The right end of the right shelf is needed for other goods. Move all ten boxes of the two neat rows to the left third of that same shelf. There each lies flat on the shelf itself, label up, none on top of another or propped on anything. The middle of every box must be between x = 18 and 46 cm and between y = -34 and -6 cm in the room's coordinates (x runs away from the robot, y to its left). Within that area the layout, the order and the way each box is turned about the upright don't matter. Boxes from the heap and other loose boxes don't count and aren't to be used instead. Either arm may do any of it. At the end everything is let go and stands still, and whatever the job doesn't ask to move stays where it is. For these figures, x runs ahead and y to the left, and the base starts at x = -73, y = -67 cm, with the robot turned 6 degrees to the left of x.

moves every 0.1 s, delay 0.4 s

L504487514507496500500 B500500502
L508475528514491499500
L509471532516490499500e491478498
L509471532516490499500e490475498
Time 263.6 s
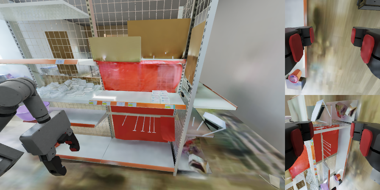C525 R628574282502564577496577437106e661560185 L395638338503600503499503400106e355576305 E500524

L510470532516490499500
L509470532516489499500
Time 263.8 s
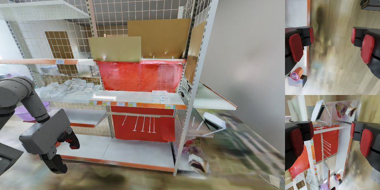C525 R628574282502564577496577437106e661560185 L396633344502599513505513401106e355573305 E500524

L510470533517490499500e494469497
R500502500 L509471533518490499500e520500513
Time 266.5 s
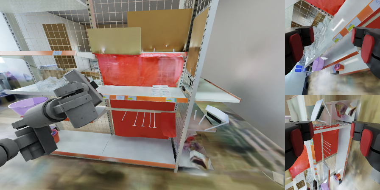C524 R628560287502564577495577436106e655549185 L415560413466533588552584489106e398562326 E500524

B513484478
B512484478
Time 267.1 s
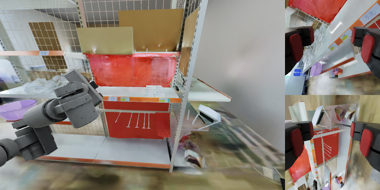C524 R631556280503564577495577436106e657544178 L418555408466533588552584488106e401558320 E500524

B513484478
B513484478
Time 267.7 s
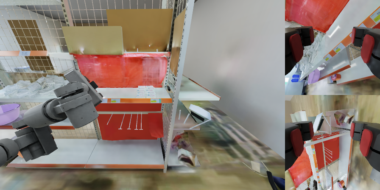C524 R631555286502564577495577436106e658544184 L418554412466533588552584489106e401557325 E500524

B513484478
B513484478
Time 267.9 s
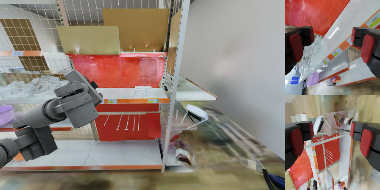C524 R631561284503564577495577436106e656550182 L419561412467533588552584488106e401563325 E500524

B513484478
B512484478
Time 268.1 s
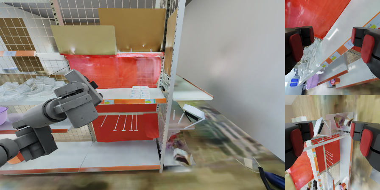C523 R628557283502564577495577436106e655546181 L415557410466533588552584489106e398559322 E500524

B512484478
B512484478
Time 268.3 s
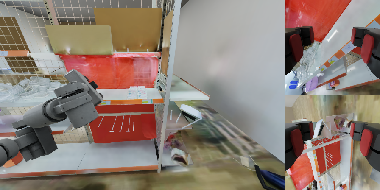C525 R627560279504564577494577437106e652549177 L417560410468533589552584488106e398562323 E500524

B513484478
B513484478
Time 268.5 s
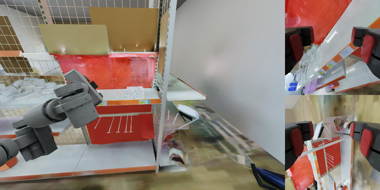C524 R630560280503564577495577436106e656549178 L417560408466533588552584489106e400562321 E500524

B513484478
B513484478
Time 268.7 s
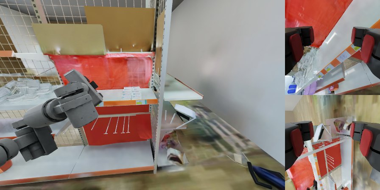C523 R623555281503564577495577436106e648544179 L411555410467533588552584488106e393557323 E500524

B513484478
B513484478
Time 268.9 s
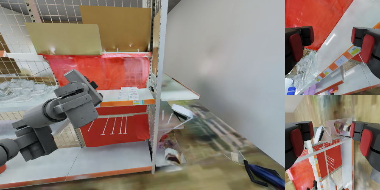C524 R631559280502564577495577436106e657547178 L418558407466533588552584489106e400561320 E500524

B513484478
B513484478
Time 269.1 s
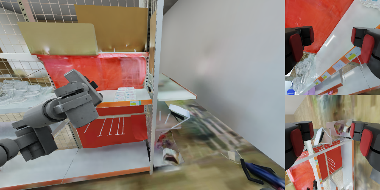C524 R629560281503564577495577436106e654549179 L417559410467533588552584488106e399562323 E500524

B513484478
B513484477
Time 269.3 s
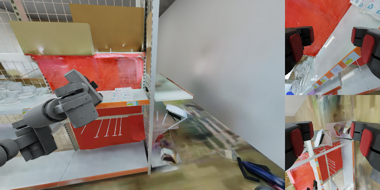C524 R629561282503564577495577436106e654550180 L418561412467533589552584488106e400563325 E500524

B513484478
B513484478
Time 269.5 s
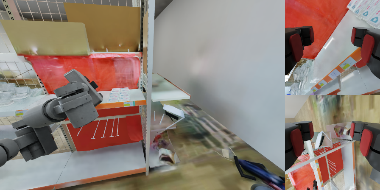C524 R629554281502564577495577436106e655543180 L416554408466533588552584489106e399556321 E500524

B513484478
B513484478
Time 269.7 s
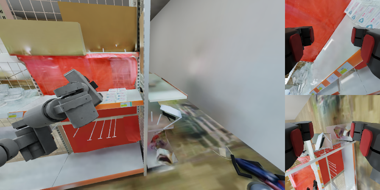C524 R629558281502564577495577436106e655547179 L416557408466533588552584489106e399560321 E500524

B513484478
B513484478
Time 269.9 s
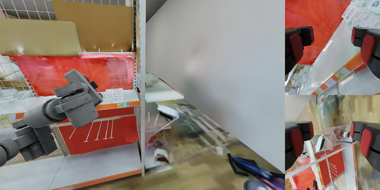C524 R630554281502564577495577436106e656543180 L417554408466533588552584489106e399556321 E500524

B513485478
B513485478
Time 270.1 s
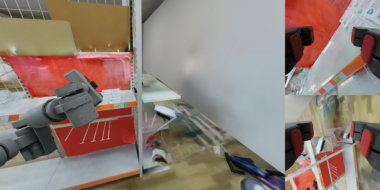C524 R632561281504564577494577437106e656549179 L421560411468533589552584488106e402562324 E500524

B513485478
B513484478
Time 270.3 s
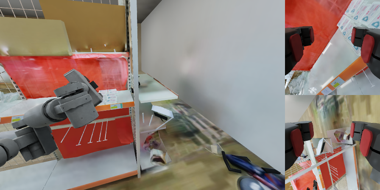C524 R626561282503564577495577436106e651550180 L414560411467533588552584488106e396563323 E500524

B513484478
B513484478
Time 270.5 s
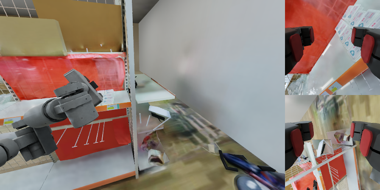C524 R630559280503564577495577436106e656547178 L417558408466533588552584489106e399561320 E500524

B513484477
B513485478
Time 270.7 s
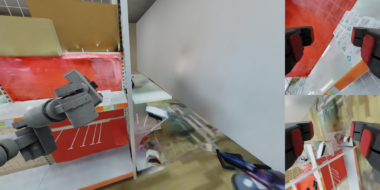C524 R629555284502564577495577436106e655544182 L416555411466533588552584489106e399557323 E500524

B513485478
B513485478
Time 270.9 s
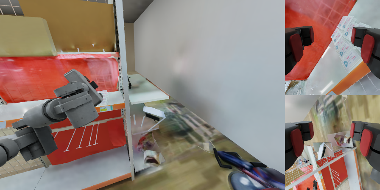C525 R627561282503564577494577437106e652550180 L416560413467533589552584488106e398563325 E500524

B513484478
B510488483
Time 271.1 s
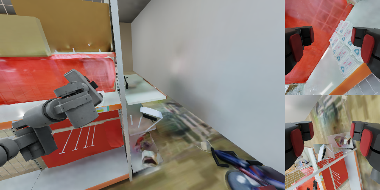C524 R629560279503564577494577437106e654548177 L418559409467533589552584488106e400562322 E500524

B507492489
B504496493
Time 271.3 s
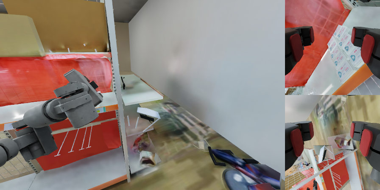C524 R629558281502564577495577436106e655547180 L416558409466533588552584489106e398560321 E500524

hold
hold
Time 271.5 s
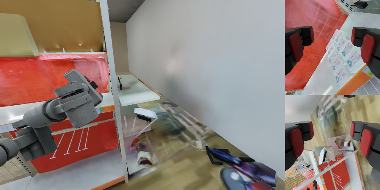C524 R631559281502564577495577436106e657548180 L418558409466533588552584489106e400561321 E500524

hold
hold
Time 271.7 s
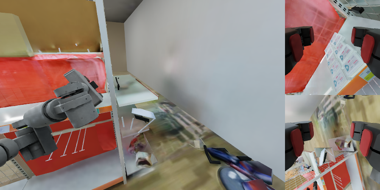C525 R628559279503564577495577436106e654547177 L416558407466533588552584489106e398560320 E500524

hold
E700507
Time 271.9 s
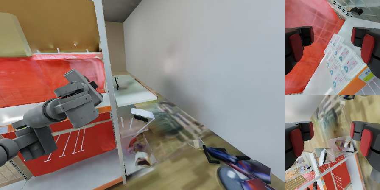C525 R628559279502564577495577436106e654547178 L415558407466533588552584489106e398560319 E500524

E700507
E655502
E584500
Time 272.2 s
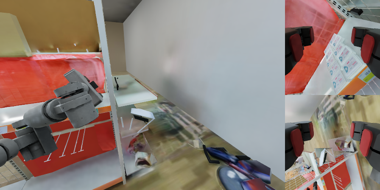C525 R628559280502564577495577436106e654547178 L415558407466533588552584489106e398560319 E505525

E522500
hold
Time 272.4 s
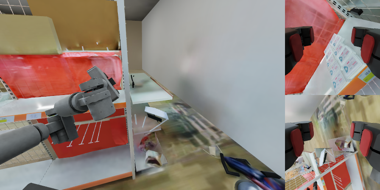C525 R629561262514564576486577438106e640550157 L438560420480533592550584481106e407563336 E522526

hold
L502500502e500502500
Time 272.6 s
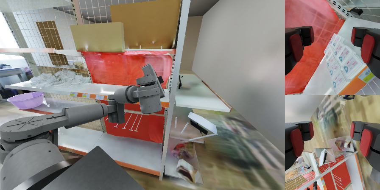C526 R630557198546564562459577451106e592545100 L530556425523533592536584460106e465559364 E538526

L508500509501500499500e500507500
L516500519503500499500e499512501
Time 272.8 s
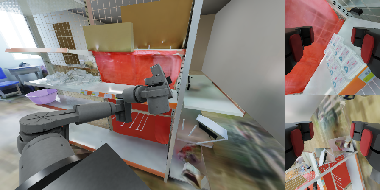C526 R626557188551564558456577454106e581545093 L544556422530533589533584458106e475559366 E540526

L521500529504501500500e498516500
L523499537506501502500e498520500
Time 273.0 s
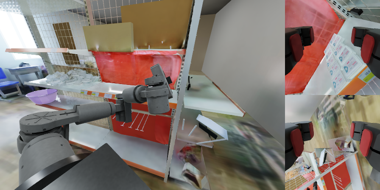C526 R626557188551564558456577454106e581545093 L544556422530533589533584458106e475559366 E540526

L522499544508500504500e498523499
L520501550510500506500e497525498
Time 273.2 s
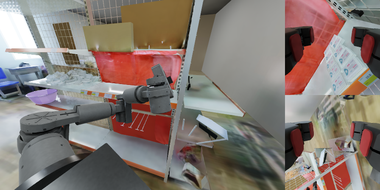C526 R626557188551564558456577454106e581545093 L548556426531531590534585459106e475562366 E540526

L517503553511501508500e495527498
L515508551512501511500e495527497
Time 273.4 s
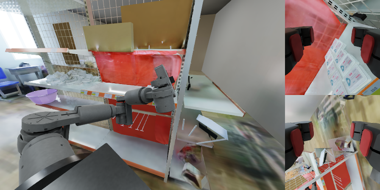C526 R626557188551564558456577454106e581545093 L553556433531528591533587462106e474566366 E540526

L513512547512501514500e496525496
L510517542512501516500e495523496
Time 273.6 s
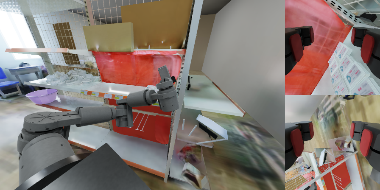C526 R626557188551564558456577454106e581545093 L557556444530522593529591469106e474571366 E540526

L511520534510502515500e495522496
L510521526508503514500e495518496
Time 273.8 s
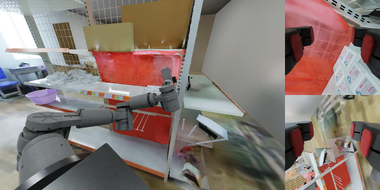C526 R626557188551564558456577454106e581545093 L561557456529516594521595477106e473576365 E540526

L508518518506503511500e495514498
L504512510504501507500e497508498
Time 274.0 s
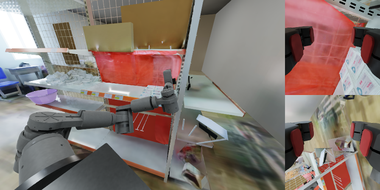C526 R626557188551564558456577454106e581545093 L563560465528511595510598486106e472581364 E540526

L502505503502500503500e500503499
hold
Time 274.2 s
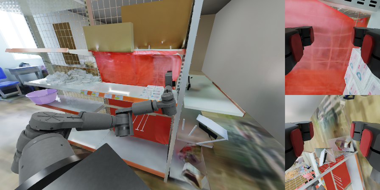C526 R626557188551564558456577454106e581545093 L565565471529508595499600492106e471585364 E540526

hold
hold
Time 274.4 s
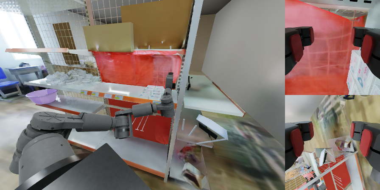C526 R626557188551564558456577454106e581545093 L567568473530507595493600495106e470587363 E540526

hold
L500501500
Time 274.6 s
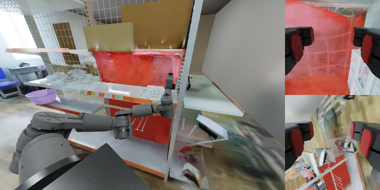C526 R626557188551564558456577454106e581545093 L566568473529507595493600495106e470587363 E540526

L500502500
L500502500
L500502500
L500503500
L500503500
L500503500
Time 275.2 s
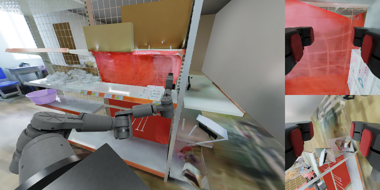C526 R626557188551564558456577454106e581545093 L567569473529507595493600495106e470587363 E540526

L500502500
L500502500
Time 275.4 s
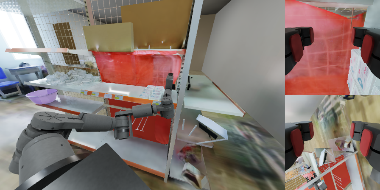C526 R626557188551564558456577454106e581545093 L567569473529506595493600495106e470588363 E540526

L500503500
L500503500
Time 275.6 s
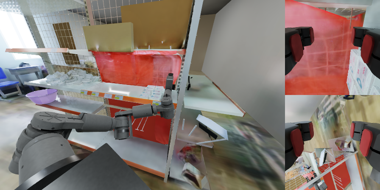C526 R626557188551564558456577454106e581545093 L567570473530506595493600495106e470588363 E540526

L500500500
hold
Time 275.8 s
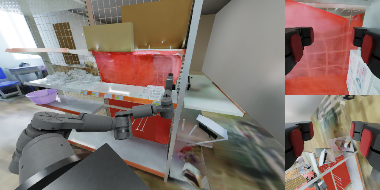C526 R626557188551564558456577454106e581545093 L567570473530506595493600495106e470588363 E540526

hold
L500499501
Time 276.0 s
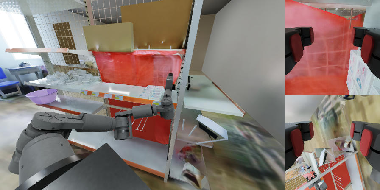C526 R626557188551564558456577454106e581545093 L567569473530506595493600496106e470588363 E540526

hold
hold
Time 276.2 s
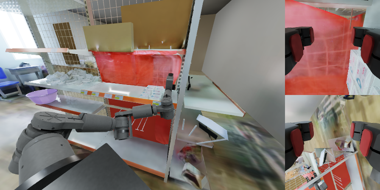C526 R626557188551564558456577454106e581545093 L567569473530506595493600496106e470588363 E540526

hold
L496499502
L493496504
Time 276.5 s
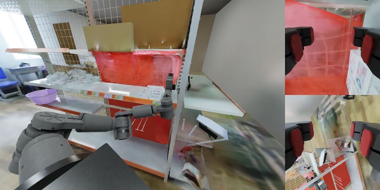C526 R626557188551564558456577454106e581545093 L567570473530506595493600496106e470588363 E540526

L490497504
L487499504
L490501503
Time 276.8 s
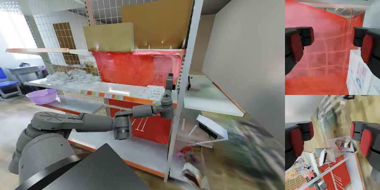C526 R626557188551564558456577454106e581545093 L567570473530507595493600495106e470588363 E540526

L490501503
L488500504
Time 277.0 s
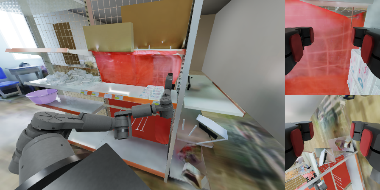C526 R626557188551564558456577454106e581545093 L565568474530506595493600496106e468588364 E540526

L486501505
L486501504
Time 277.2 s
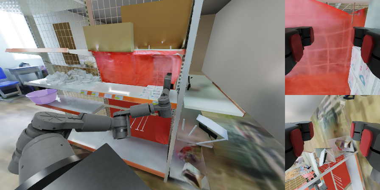C526 R626557188551564558456577454106e581545093 L563569475530506595493600496106e466589365 E540526

L486501504
L486501504
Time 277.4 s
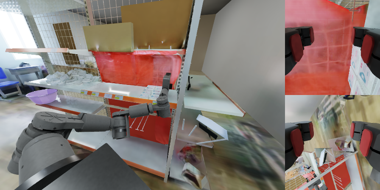C526 R626557188551564558456577454106e581545093 L561568475530506595493600496106e464590366 E540526

L486501505
L489501504
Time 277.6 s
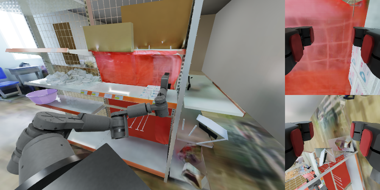C526 R626557188551564558456577454106e581545093 L558569476530506595493600496106e462591367 E540526

L489500503
L487500504
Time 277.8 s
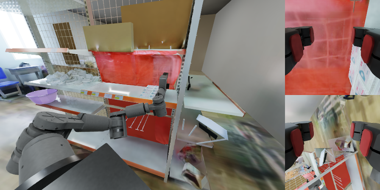C526 R626557188551564558456577454106e581545093 L555569477530506595493600496106e460592368 E540526

L485501505
L486501504
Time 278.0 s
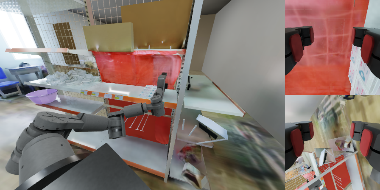C526 R626557188551564558456577454106e581545093 L552569478530506595493600496106e457593369 E540526

L486500504
L486500504
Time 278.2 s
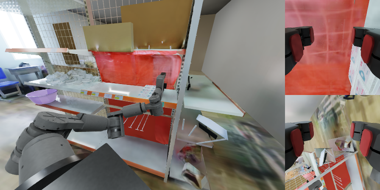C526 R626557188551564558456577454106e581545093 L550569479530506595493600496106e455593369 E540526

L486501504
L489501504
